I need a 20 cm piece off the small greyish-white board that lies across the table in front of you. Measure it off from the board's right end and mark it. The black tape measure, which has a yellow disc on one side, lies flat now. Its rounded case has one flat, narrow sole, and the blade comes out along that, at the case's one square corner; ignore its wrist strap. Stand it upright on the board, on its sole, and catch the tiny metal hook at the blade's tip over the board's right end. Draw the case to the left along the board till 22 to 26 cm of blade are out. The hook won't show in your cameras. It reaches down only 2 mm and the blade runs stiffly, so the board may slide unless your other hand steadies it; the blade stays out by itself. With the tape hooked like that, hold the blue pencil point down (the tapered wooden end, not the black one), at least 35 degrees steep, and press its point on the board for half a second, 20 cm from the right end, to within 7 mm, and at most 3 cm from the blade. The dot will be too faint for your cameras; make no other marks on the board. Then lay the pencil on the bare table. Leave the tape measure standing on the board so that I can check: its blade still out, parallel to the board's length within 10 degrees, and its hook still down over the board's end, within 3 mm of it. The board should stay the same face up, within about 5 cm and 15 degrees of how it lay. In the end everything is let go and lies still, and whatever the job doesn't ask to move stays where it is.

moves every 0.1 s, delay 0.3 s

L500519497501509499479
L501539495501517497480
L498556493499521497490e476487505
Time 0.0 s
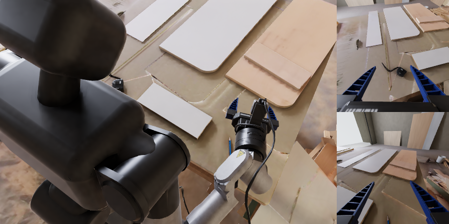C558 R573679372526528592596500473102e505668263 L425682435560559554567499426102e370671341

L499560492500524497500e477489519
L497563491499524497500
L500560493500524496500
L501549495500520497500
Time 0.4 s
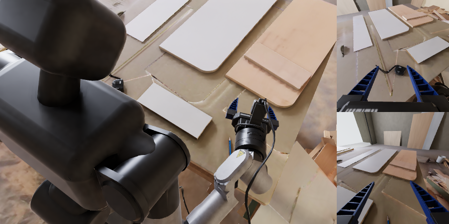C558 R573679372526528592596500473102e505668263 L426698433575555537544501410083e365669343

L502539496499516497500
L502520499500509498500e501495526
L502504502e496495509
hold
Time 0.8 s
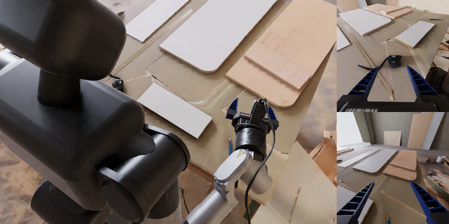C558 R573679372526528592596500473102e505668263 L425721429585551511513501401082e365668357

L500501498
L500501499
hold
hold
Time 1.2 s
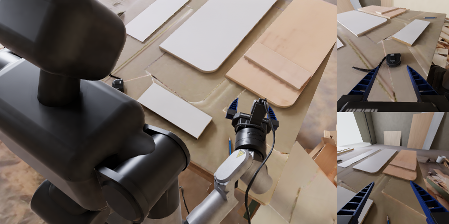C558 R573679372526528592596500473102e505668263 L426724429587550507508501400082e366667363

hold
L516511501499499500493
L533521502499498500493
L536520501
L528515501
L514507501500500500460
L505502500500500500460
L500500501500500500460
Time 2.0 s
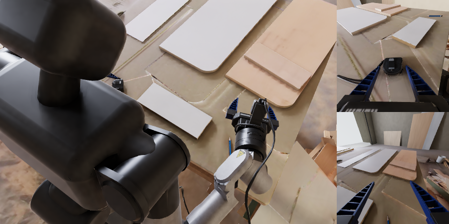C558 R573679372526528592596500473102e505668263 L437731430586550508510500400076e371670364

L500500501500500500460
L500500500500500500460
L500500500500500500460
L500477500
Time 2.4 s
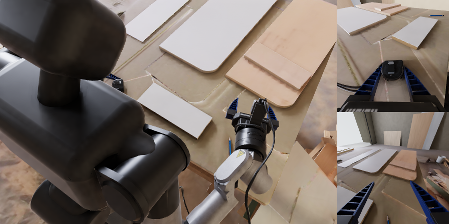C558 R573679372526528592596500473102e505668263 L439732430586550508510499400060e373670365

L500455500
L510456494510509498490
L519469487518518497490e490494504
L526484483519521497490e498496511
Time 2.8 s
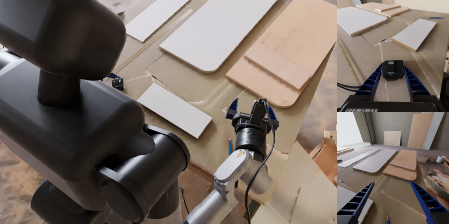C558 R573679372526528592596500473102e505668263 L440726430586550508510498401060e371670364

L527495483520522497490
L529499482520523496490
L530498483519522496490
L530498483519522496490
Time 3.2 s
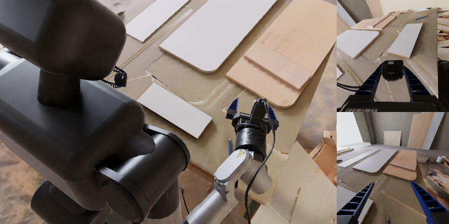C558 R573679372526528592596500473102e505668263 L447716425588547498485524404060e369668365

L529499483520523495490e510497518
L528499483521522495490e509496519
L527499483521521495490
L527499483521522494490
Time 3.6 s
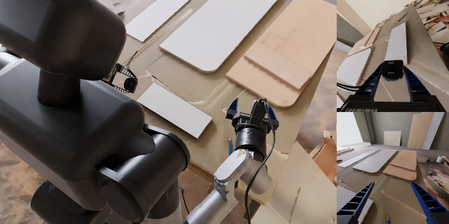C558 R573679372526528592596500473102e505668263 L459716418587545482458552426060e375669371

L528499483520522494490
L528499483520521494490
L528498483521521494490e513494517
L527499483521521494490e513493518
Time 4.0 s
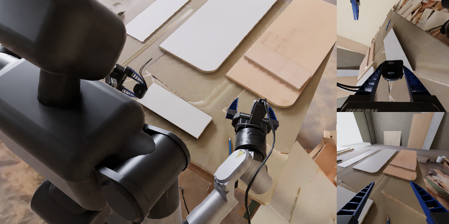C558 R573679372526528592596500473102e505668263 L470716411583547469444574464060e380668378

L525499484521522494490
L526499484520522493490
L527498483520522493490
L527499483520522493490
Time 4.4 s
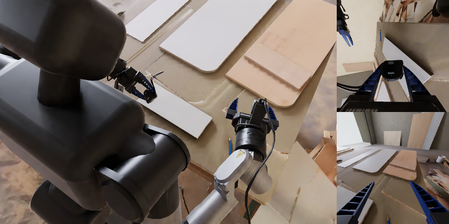C558 R573679372526528592596500473102e505668263 L481717404575552460446584508060e386666384

L527498484521522493490
L526499484521522493490e520491513
L526498483520522492490e521490513
L525499484520522493490
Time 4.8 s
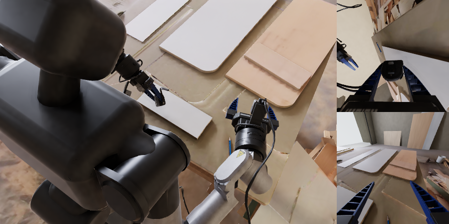C558 R573679372526528592596500473102e505668263 L491717398566559454464579549060e396665388

L526499484520522494490
L527498484520523494490
L526499484520523493490
L526499484519523494490
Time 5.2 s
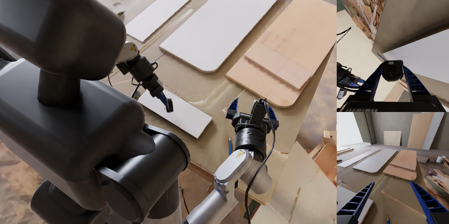C558 R573679372526528592596500473102e505668263 L502717392557567453492561579060e405662392

L525499484519523494490
L526498484520523494490
L525499484520523494490e529483503
L525498484519523494490e529481502
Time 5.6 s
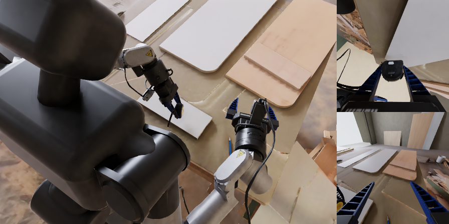C558 R573679372526528592596500473102e505668263 L512718386548576457526534590060e417658393

L524500486519523495490
L518509489513516497490
L511518493507508498490
L503515498503503499490
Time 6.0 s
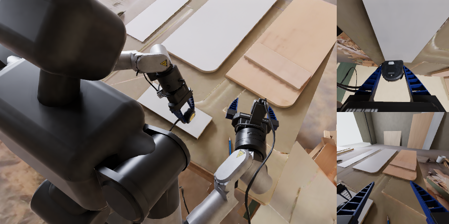C558 R573679372526528592596500473102e505668263 L522718380542584465558505581060e428652394

L500504498e502496502
Le501495504
hold
L501499499
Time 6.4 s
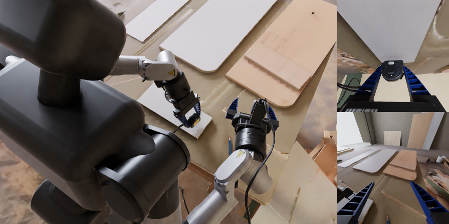C558 R573679372526528592596500473102e505668263 L526723377540586469567495574060e434651391

L501498499
L501498499
hold
hold
hold
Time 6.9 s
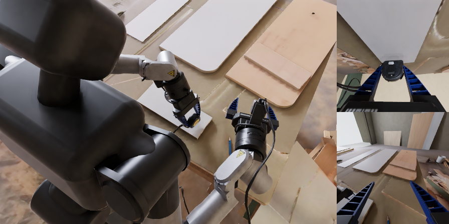C558 R573679372526528592596500473102e505668263 L526723378540586469567495574060e434650392

hold
L500502500
L500504500
L500505500
L499506499e503494503
L499506499e503493504
L498506503
L499505501
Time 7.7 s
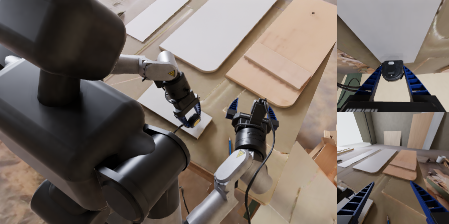C558 R573679372526528592596500473102e505668263 L526723377541586469567495574060e434650392

L499506500
L499506499
L499506499e503495501
L500500500
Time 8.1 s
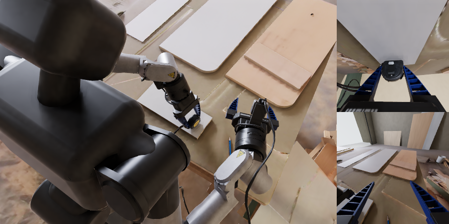C558 R573679372526528592596500473102e505668263 L526725378540586469567495574060e435648393

L500500500500500500490
hold
hold
hold
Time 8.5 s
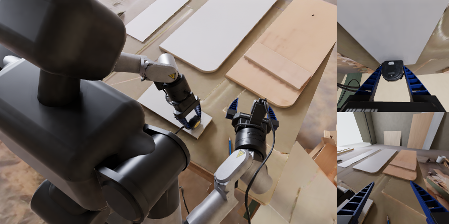C558 R573679372526528592596500473102e505668263 L527726377541586469567495574060e436647393

hold
L500501499500500500523
L500501499500500500523
L499500500500500500518
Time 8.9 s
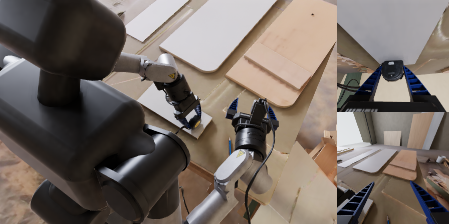C558 R573679372526528592596500473102e505668263 L527726377541585469567495574060e436647393

hold
hold
hold
hold
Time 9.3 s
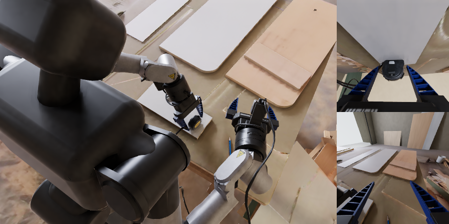C558 R573679372526528592596500473102e506668263 L527726377542585468567495574081e435647393

R495504501498492497460 L497479503
R489507503496484493460 L495456505499499501500
R488512503494480490471 L492461512493490503500
R485513504493477489489 L487476515487480505500
R485514504493475489500 L483492517485477508500
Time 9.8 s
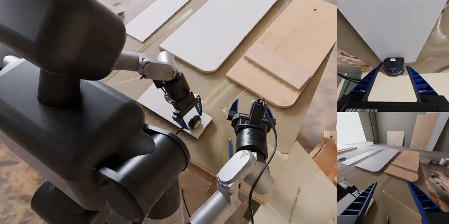C558 R571679373519529594598496481078e509667262 L526720377541586468566497575081e433646396

R485513505493474489500 L484498516484477508500
R485513505493475489500 L485500516484476508500
R485512505493475488500 L484501517484476508500
R484513505493474488500 L485500515484476508460
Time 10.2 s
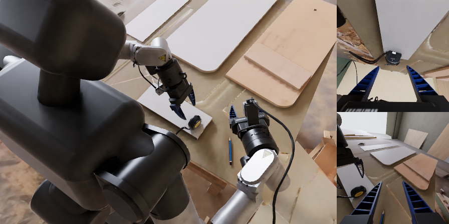C558 R563685374491537593596479518058e523662262 L520712383543583464542517589081e426644402

R484512506493474489500 L484501516484476508460
R484511506493474489500 L485500516484476508460
R484511506493474488500e533475527 L485500516484476508460
R485512505493474488500e531473528 L486500515484477508465e483509498
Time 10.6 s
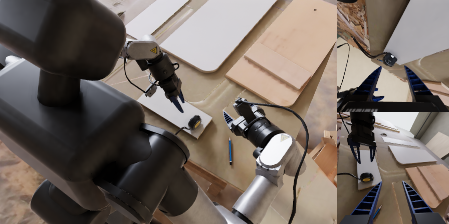C558 R556691375465550579577467555058e537656270 L514712390547579461504542590057e418646403

R485514503493474488500 L486501516483477508483e484509497
R484512505493474488500 L486500516483476508500
R484511506493474488500 L485501517484476509500
R484510507493474489500e512477541 L486500515484477508500
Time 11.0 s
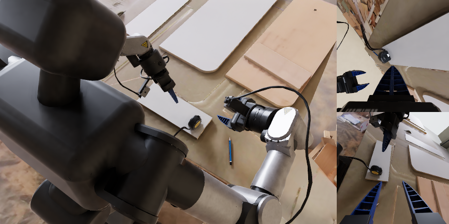C558 R549697376448564556544463582058e548647282 L507712396551576459467561572000e410648404

R483511506493474489500e509477541 L486500515484476508500
R487512503493473487500 L486500516484476508500
R484512505493473488500 L486500515484477508500
R484511506493474488500 L486500515484477508500
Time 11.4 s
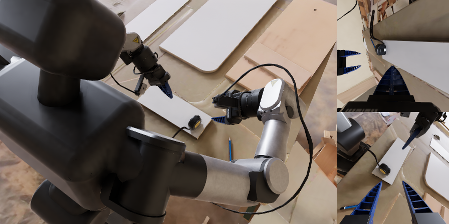C558 R542702378444578528503468595058e552640299 L501713403556572460438569537000e403650404

R485511505493474487500 L486500515484476508500e484505495
R485511504493474488500 L486500515484476507500e484506494
R485511504493474488500 L486500514484477507500
R488510504494477489500 L486501515484476507500
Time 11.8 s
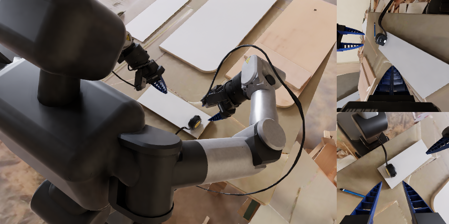C558 R536708379454589499461481590058e551632317 L495713409561570463423564495000e396650403

R489508504495480491500 L487500515484476506500
R496504502497490494500 L486501514484476506500
R499501501499497498500 L487500515484476506500
L486500515485476506500
